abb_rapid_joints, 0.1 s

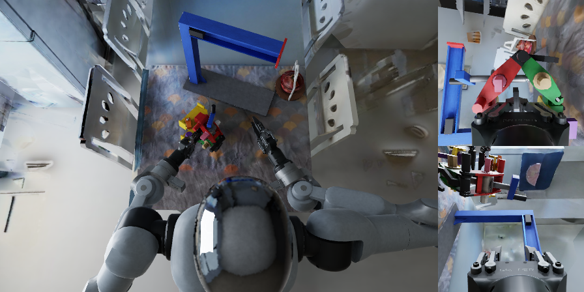R joints -40 18 -54 139 -39 -42 23, 382 -77 294, 86 51 -2, 2 0 100, 43. L joints -70 64 147 -133 64 -14 14, 383 109 205, 81 -55 -22, -24 5 -97, 10. Camera -8 28 1217, 31 1 -95, 2 -100 -1
T_ROB_R: MoveAbsJ [-40.4,17.8,-53.7,139.4,-39.3,-41.5,23.1], vmax, fine, tool0;
T_ROB_R: g_MoveTo 43.3;
T_ROB_L: MoveAbsJ [-70.1,64.0,147.3,-133.4,64.5,-13.8,14.2], vmax, fine, tool0;
T_ROB_L: g_MoveTo 9.9;

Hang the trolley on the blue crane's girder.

T_ROB_R: MoveAbsJ [-44.4,18.7,-50.0,138.5,-41.4,-41.5,23.0], vmax, fine, tool0;
T_ROB_R: g_MoveTo 43.9;
T_ROB_L: MoveAbsJ [-70.5,64.1,148.4,-131.7,69.0,-14.5,9.3], vmax, fine, tool0;
T_ROB_L: g_MoveTo 0.0;
